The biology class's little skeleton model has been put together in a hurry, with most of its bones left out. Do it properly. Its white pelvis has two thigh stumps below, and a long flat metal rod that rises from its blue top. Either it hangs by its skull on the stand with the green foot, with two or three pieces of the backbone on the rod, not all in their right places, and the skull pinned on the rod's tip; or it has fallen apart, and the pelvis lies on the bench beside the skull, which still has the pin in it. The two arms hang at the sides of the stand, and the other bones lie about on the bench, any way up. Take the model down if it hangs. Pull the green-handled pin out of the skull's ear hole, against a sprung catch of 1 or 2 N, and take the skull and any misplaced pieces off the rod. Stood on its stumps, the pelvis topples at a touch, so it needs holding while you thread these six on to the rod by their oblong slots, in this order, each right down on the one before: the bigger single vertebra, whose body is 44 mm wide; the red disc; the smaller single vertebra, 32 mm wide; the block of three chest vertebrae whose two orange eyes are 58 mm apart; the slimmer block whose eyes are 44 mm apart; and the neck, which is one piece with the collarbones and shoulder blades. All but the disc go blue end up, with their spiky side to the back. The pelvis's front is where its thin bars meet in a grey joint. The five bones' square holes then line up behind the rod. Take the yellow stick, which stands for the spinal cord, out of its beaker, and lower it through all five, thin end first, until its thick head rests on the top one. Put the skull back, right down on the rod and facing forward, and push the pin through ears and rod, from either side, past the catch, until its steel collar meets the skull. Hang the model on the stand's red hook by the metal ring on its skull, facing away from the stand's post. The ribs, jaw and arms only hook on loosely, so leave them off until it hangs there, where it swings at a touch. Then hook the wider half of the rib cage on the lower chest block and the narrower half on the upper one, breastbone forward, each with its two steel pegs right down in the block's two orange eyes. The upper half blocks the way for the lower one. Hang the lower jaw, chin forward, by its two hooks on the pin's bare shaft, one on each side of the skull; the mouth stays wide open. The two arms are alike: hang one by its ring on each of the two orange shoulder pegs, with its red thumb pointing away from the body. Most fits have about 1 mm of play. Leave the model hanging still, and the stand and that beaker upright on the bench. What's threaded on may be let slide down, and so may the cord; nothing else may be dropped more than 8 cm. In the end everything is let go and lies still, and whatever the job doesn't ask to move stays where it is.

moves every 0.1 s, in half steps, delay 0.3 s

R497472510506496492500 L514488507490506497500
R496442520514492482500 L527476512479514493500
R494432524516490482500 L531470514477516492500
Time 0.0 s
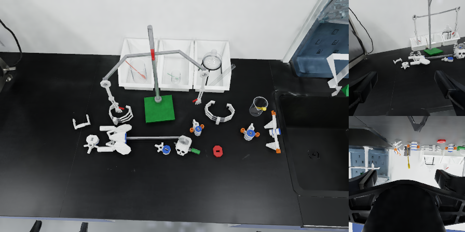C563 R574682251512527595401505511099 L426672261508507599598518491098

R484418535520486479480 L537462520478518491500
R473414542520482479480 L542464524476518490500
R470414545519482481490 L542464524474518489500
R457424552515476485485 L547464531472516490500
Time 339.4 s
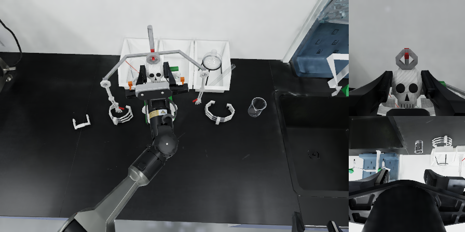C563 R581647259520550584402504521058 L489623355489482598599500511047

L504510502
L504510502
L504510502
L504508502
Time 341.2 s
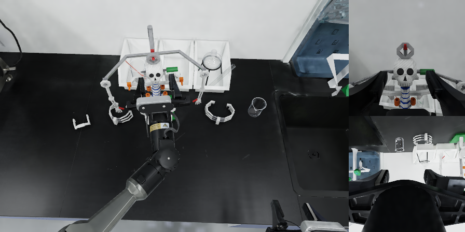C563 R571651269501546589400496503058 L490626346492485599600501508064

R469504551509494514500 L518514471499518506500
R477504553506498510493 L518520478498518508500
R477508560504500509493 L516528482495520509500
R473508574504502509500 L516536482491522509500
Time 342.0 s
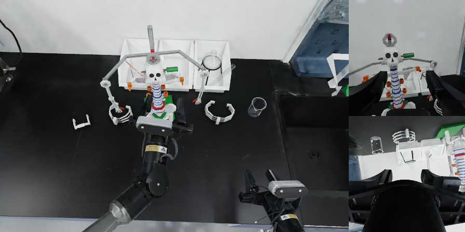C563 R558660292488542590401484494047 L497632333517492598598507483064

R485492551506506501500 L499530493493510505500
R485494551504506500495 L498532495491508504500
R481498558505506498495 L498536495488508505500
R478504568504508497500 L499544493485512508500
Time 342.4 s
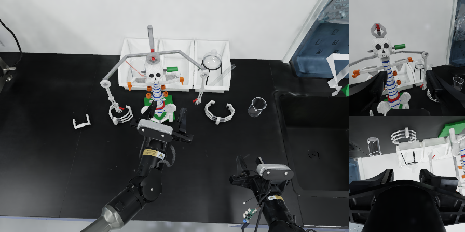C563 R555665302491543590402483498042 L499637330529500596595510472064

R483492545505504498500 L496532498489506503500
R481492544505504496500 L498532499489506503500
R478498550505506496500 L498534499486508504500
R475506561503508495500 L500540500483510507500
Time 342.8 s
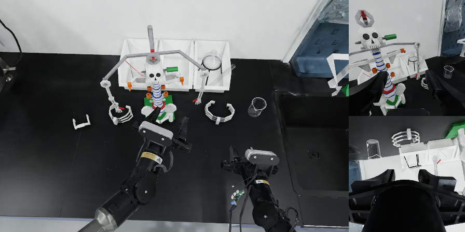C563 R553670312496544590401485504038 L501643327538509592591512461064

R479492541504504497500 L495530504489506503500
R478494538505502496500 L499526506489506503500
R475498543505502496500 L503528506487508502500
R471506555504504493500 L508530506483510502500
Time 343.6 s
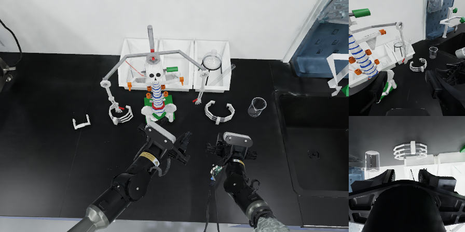C563 R548687329511550586401494515038 L505653323553529579580514441064

R475486534505498498500 L508522523487504500500
R477484535505498498500 L509526525483506502500
R477480540507498499500 L510524528481506501500
R475480543507498499500 L512524529479506500500
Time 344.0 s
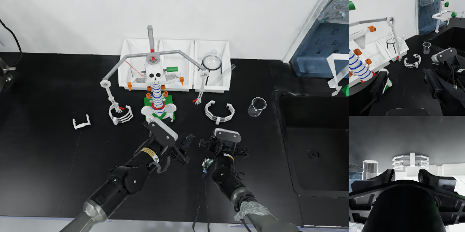C563 R547696334517552584402499520038 L507654322558536573574512434064

R478464529508496502500 L508518524486502497500
R482454529510494503500 L506520528482502500500
R486446531512494504500 L504520531479504500500
R487444534513494505500 L503520533478504502500
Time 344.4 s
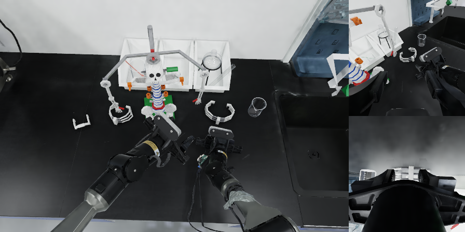C563 R545706340522555581403505524038 L508658323562548563566511426064

R489436526513494505500 L499520531479502500500
R490430519512494507500 L501516528483498498500
R488430514512492507500 L500514525484496496500
R488430514511492506500 L503510524488496493500
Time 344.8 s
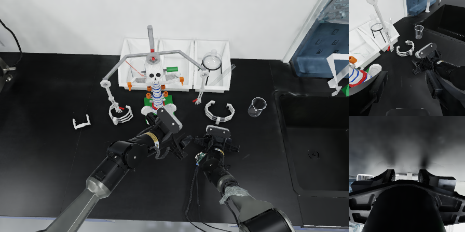C563 R545710342524555580403506524038 L508661325561557555561509421064

R489430512511492506500 L503508524488496493500
R489430512511492506500 L503506524489496492500
R487434511511492508500 L505506521489494492500
R486442509511494506500 L509502516492494489500
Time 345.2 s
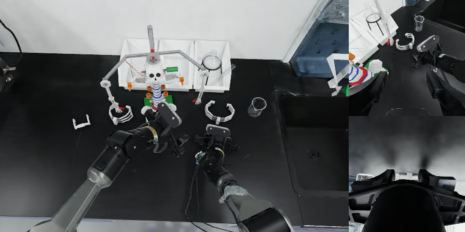C563 R545710343524554580403506525038 L505664327558566548558507419064

R490462506507496504500 L513498514494494486500
R494480503 L516496513497494485500
R495494502 L518494514498494483500
L518494514498494483500
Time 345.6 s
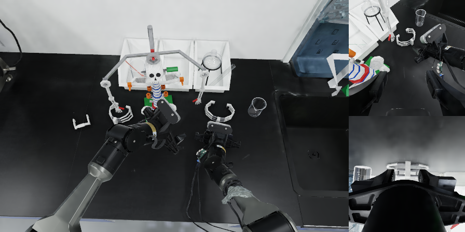C563 R544703344521552583403503523038 L503666328556570545557506418064

L516494513499494484500
L513492509500494487500
L509492505500496491500
L504498500
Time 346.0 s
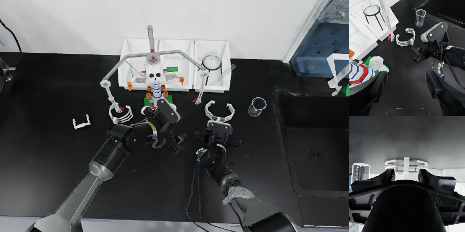C563 R544702345520551583403502522038 L504666329556570544558505419064

hold
hold
hold
hold
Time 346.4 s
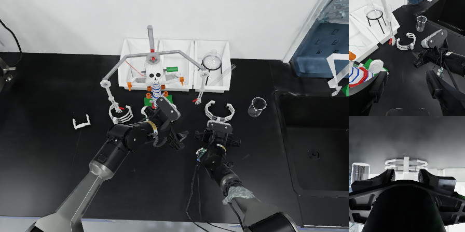C563 R544702345520551583403502522038 L505665330559566546560502420064

R503510515
R506518528
R509524534
R514526525
R514526521
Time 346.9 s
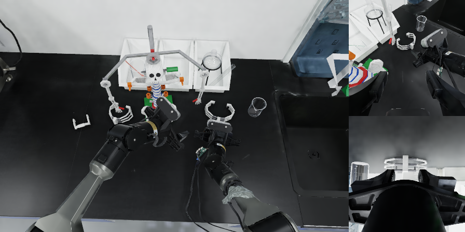C563 R543701346520551584402501522038 L505665330559566546561501420064

R513522518
R511520517
R509518516
R510516515
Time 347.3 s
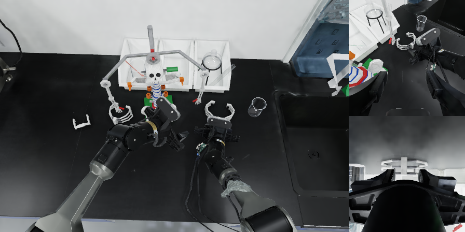C563 R544704351520550584402501522038 L505665330559567546561501420064

R510516515
R511516513
R510514507
R509510505
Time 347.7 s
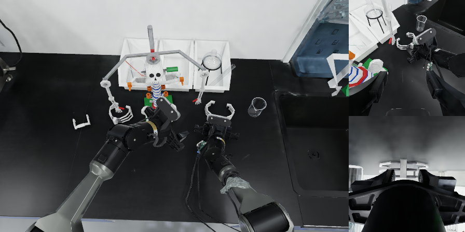C563 R545705354519550584402502521038 L505665330559567546561501420064

R508508502497502501462
R507508499497502501462
R507508499497502501477
R508508497497502501488
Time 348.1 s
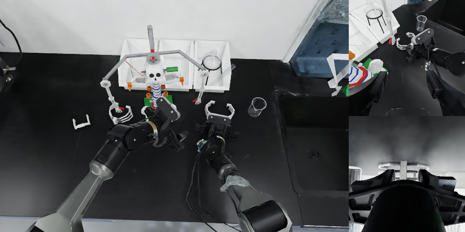C563 R545706355519550584402503521031 L505665330559567546561501420064

R507508499497502501488
R505508498497502501488
R505508498
R504508497
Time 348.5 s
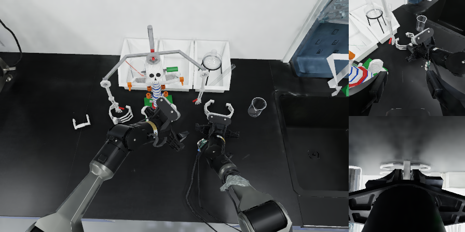C563 R545706355520550584402503521012 L505665330559567546561501420064

R504508497
R503506499
R503506499
R501506498
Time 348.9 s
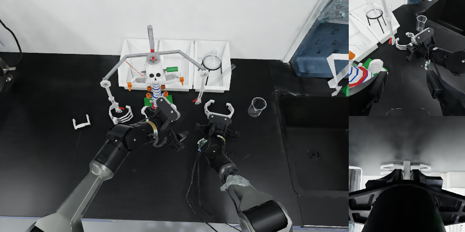C563 R546706355520551584402502522012 L505665330559567546561501420064

R501506498
R501506498
R501506498
R501506498
R501504498
R501504498
R501504498
R499504497
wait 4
R499486497 L474490489500492500500
R499470497 L447480477500482500500
R499462497 L442474474502478501500
R485454485502496501490 L433466474506476501500
R471448473504494502490 L428470469506476501500
R457440466507494504490 L424476464505476503500
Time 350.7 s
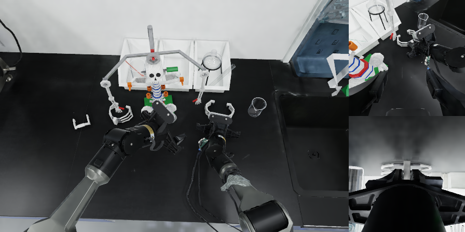C563 R546706355521552583403503522012 L501665327556567548565500424064

R445440458510492503490 L422478463505476503500
R439440452510492503490 L422480463506478501500
R444440448510494503490 L421484465506478501500
R447444445510494503490 L423488466505478503500
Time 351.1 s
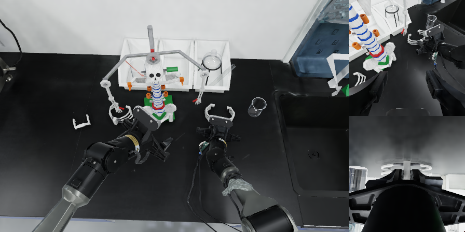C563 R545705349520555581402504521012 L490659320549566556574501433064

R454448442512496504490 L423492466505478503500
R455454440512496504490 L423494466505478503500
R457458436512496502490 L423498466505480503500
R460460434512494502490 L425498467505480503500
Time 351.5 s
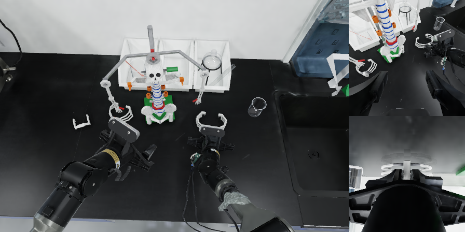C563 R536702338516555582401504516012 L477654312543564564582502443064

R463462433511494501490 L424502469505480503500
R468466431511494501490 L424504469504478505500
R471468431512494502490 L423506471504478505500
R474472430512494502490 L423508471504478505500
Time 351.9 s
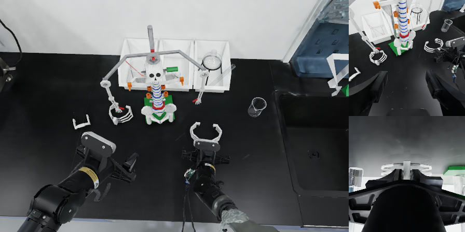C563 R530701326512555582401503513012 L465651304536562570589501453064

R479478432512494502490 L423512471503478506500
R483482434512492502490 L423516471502478505500
R486486436513492500490 L423518471501478507500
R489494451513494500490 L424520469498478508500
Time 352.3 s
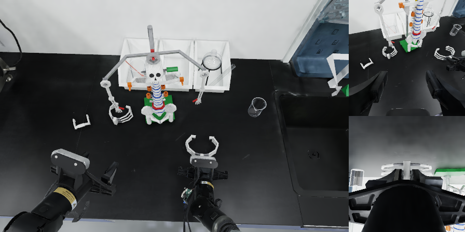C563 R526700312508555583400502508012 L452648296528557577594501465064

R492500469512498499490 L424522469498476508500
R493504478511498501490 L424524469498476508500
R495496493511500501490 L447524485495484509500
R495500502512500499490 L449524485495484509500
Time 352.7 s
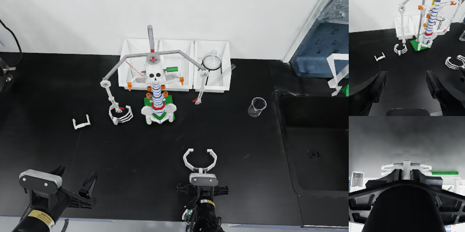C563 R524702300504554584400502503012 L440646287519553583598500478064

R495506509512502499490 L442524476495482509500
R497514510510502498490 L436526471494478508500
R497510510508502497490 L451526486492484507500
R497502510511502497490 L460526490491486509500
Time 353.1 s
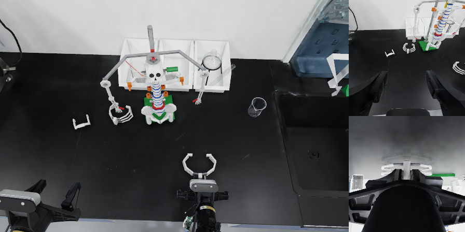C563 R524704297502554584400501502012 L430645280510550586599499489064

R497500510509502496490 L466526491491488509500
R497500510508502497490 L466526491492490507500
R498500508508502497490 L468526497490490506500
R498502508506500497490 L472526501489492508500
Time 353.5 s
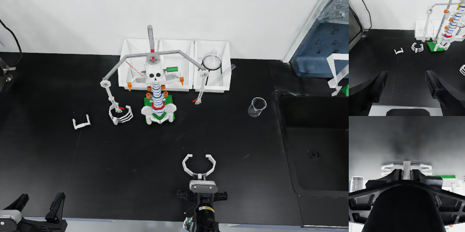C563 R524706297502553585400500503012 L423645274501548588600500499064

R498500508506500497490 L484524509487496507500
R499500506506502497490 L485526512487496507500
R499500506506502497490 L483526511488496505500
R499500506506502497490 L479524509488494505500
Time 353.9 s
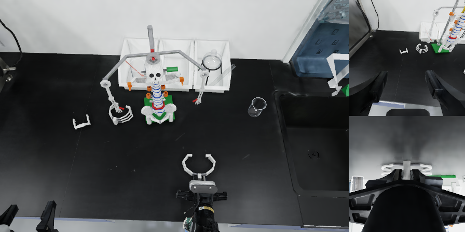C563 R524707298502552585400500503012 L419644268496545589600500505064

R499500506 L479524509488494505500
R500500504 L484524509488496505500
L487524516486498504500
L489524521486500504500
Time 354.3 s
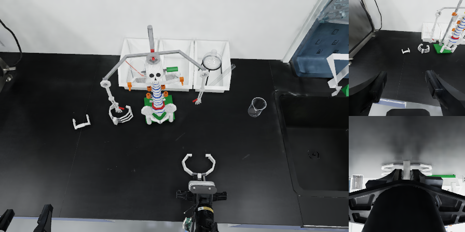C563 R524707298503551586400501503012 L417644266493544589600500508064

L491526525486500504500
L492524523486500504500
L491524525487500502500
L490524524486500504500
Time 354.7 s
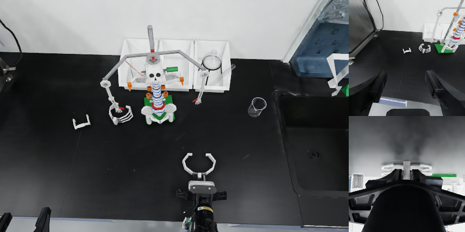C563 R524707299504550587400502503012 L417644265492544589600501509064

L491522522486500504500
L494518520490500502500
L498510512
L498502508
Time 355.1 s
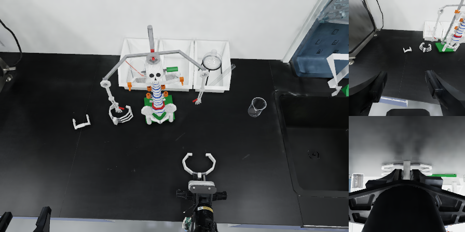C563 R524707299504550587400502503012 L416646266492546588600502509064

L498498504
hold
hold
hold
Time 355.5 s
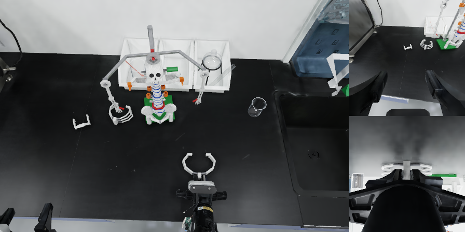C563 R524707299504550587400502503012 L416648268491549587600503508064

hold
R500500500500500500523
R500500500500500500523
R500500500500500500517
R499492502
R499492502
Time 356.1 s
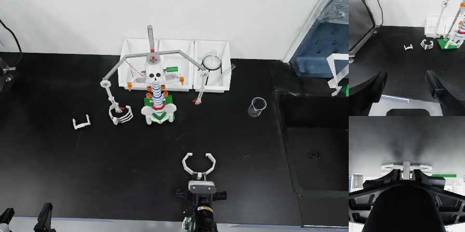C563 R524707298504550586400502503024 L415648268491549587600503509064

R499492502
R501492503
R501492503
R501492503
R501492503
R501494503
R501494503
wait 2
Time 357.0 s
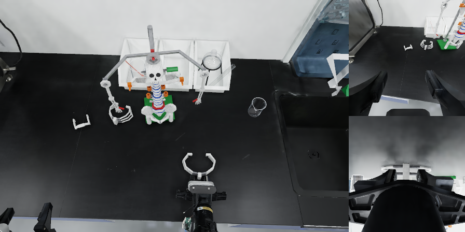C563 R524708298504550586400502503033 L415647268491549587600503509064

hold
hold
hold
R500490479 L519520515489502492500
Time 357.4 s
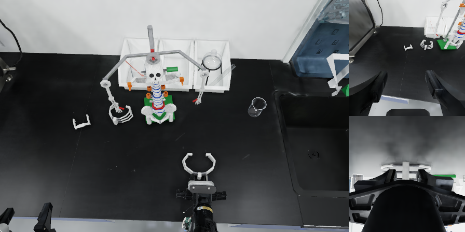C563 R524707299504550587400502503033 L415647268491549587600503509064

R499478459 L537540529476506485500
R501480455 L536544530476504485500
R506480451497496501500 L538550527472502490500
R511476449495494504500 L545552526470502493500
R514474448496492507500 L550554526469502495500
R517474455494490511500 L553552523471500499500
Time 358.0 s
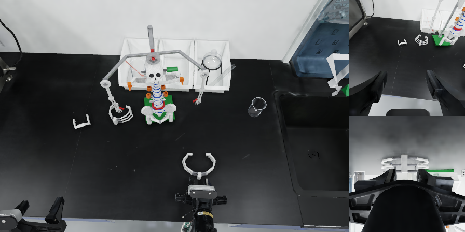C563 R523702294503549587400499504033 L421652272499558582600495505064

R520476461493488517500 L557550521474498502500
R525474466492486519500 L558550519475498505500
R516488474493486512500 L533534511483496507500
R517490473493484512500 L535532507487496511495
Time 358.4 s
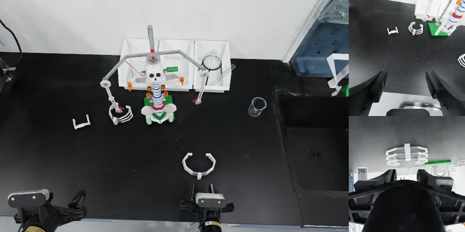C563 R526694288498547588400492502033 L432661278504570571600491504064

R520486470494482515500 L542528506490498515495
R527480467492482519500 L552532509490496515500
R514494473492484511500 L528522503493496514500
R519494469494484508500 L529518501496496516495
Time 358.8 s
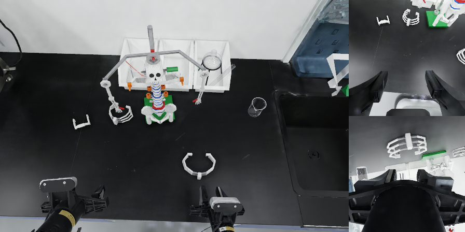C563 R530686284488546588402480497033 L442668282504578563600492504061

R527488462495482506500 L536518501498496517495
R535480455495482509500 L548522503500496518500
R521498464492484503500 L522512500502496517500
R522500466491488495500 L523508499505496516500
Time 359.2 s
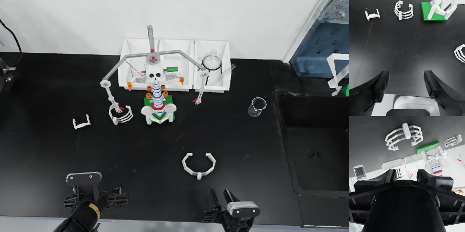C563 R534680281479543588405470492033 L452672284503580559600494504058

R532496465492490489500 L530506498507496517500
R542488463495490488500 L543508500509496518500
R526502473492492489500 L519500499509496518500
R527504478488496485500 L517496498511496517492
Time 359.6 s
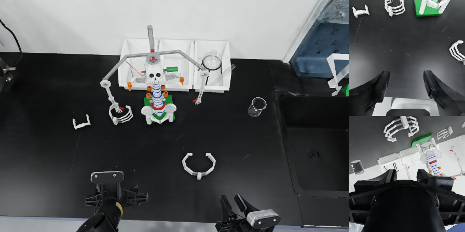C563 R540672276471537588408464485033 L463678285501581558600497503055

R537496481488500480500 L524496497514496516492
R549484480487504477500 L538498497517496516500
R534496486486504484500 L516490499515494515500
R537500490483510484500 L516486499518496514495
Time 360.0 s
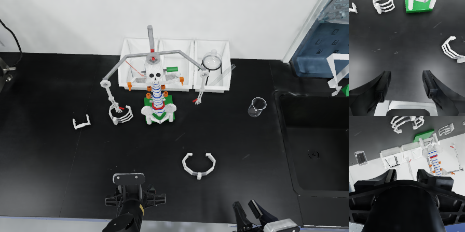C563 R549665270472535589406470483033 L476683285500581559600500500050

R545496492483514484500 L524484501520496513495
R558490492482520484500 L537486499520496513500
R542498497483514489500 L512478502519494512500
R540498496482516491500 L512474502521494511495
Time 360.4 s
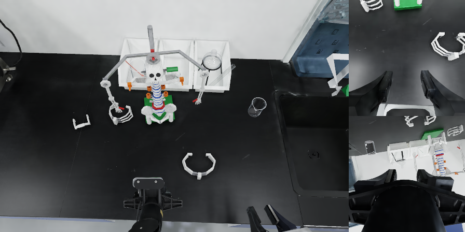C563 R556659267480537591403482486033 L488688284501579561600500498045

R546496495482518491500 L520474504524496510495
R557488494481522490500 L535476503525496509500
R541498499483516493500 L513468505522494509500
R534502500484514496500 L514464507523494508495
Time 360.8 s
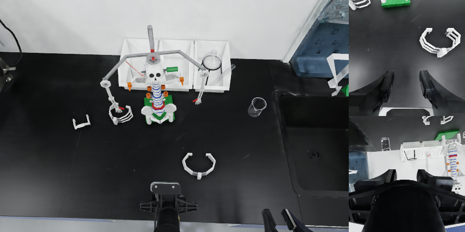C563 R565654264493541591400491496033 L499693283502577563600501496040

R534502500484514496500 L521464511526494507495
R542498497485518494500 L535466511528496503500
R530504502485514499500 L514458512525494504500
R521508507486510501500 L509454521525492504500
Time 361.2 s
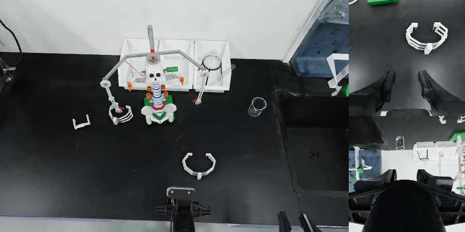C563 R572650261505543590400497507033 L510698281505575566600500493036

R516512508486508504500 L508450527526492502500
R515514510486506504500 L509448530526492502500
R512514511486506504500 L503444529523492503500
R510514512487504502500 L498436526523494503500
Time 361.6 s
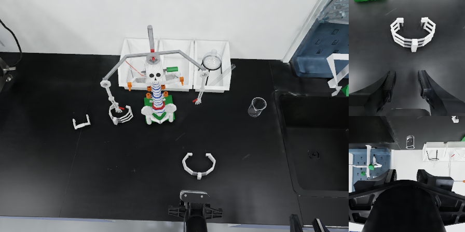C563 R577647259513544589401502514033 L519703281507573568600499492035

R507514513488502505500 L490432528523492503500
R509516514487502502500 L482430529523492503500
R509516514487502502500 L479428532521492502500
R506514514488502505500 L476428533521492502500
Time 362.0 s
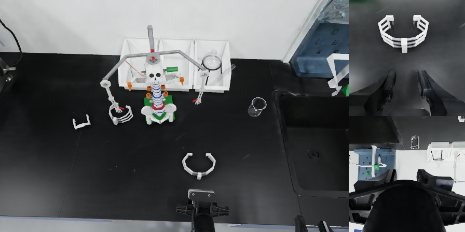C563 R579646258518545588402503518033 L525707283508572569600498491035

R507514513488502505500 L477426535521492502500
R509514514486504504500 L476426537521490502500
R506516514488502505500 L471422534520490504500
R503518515488502505500 L469418529520490504500
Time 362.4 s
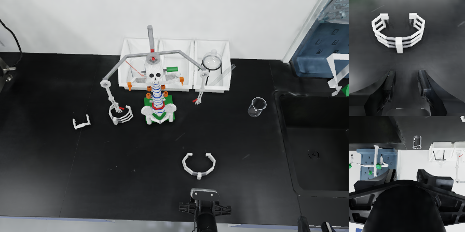C563 R580645258519545587402504520033 L527709284509571570599497490035

R500520518488500505500 L469416524520490504500
R501520519487500507500 L467416523520490504500
R501520519487500507500 L466416523520490504500
R500520518487500507500 L466418523520490504500
